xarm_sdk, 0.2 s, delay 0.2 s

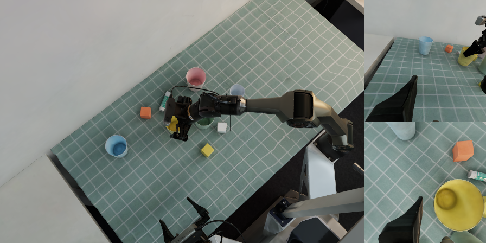R 414 87 89, 33 31 -89, 68 -73 -1, 100. L 175 282 153, 95 -8 -30, -4 -99 13, 100. Camera 150 282 1161, 22 -19 -96, -65 -76 0
right.set_servo_cartesian([414.2, 86.5, 88.9, -179.7, -27.1, 42.6])
right.set_gripper_position(850)
left.set_servo_cartesian([175.1, 281.8, 153.1, 156.1, -70.8, 20.3])
left.set_gripper_position(850)

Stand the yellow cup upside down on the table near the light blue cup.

right.set_servo_cartesian([418.5, 88.3, 69.1, -179.9, -28.0, 42.4])
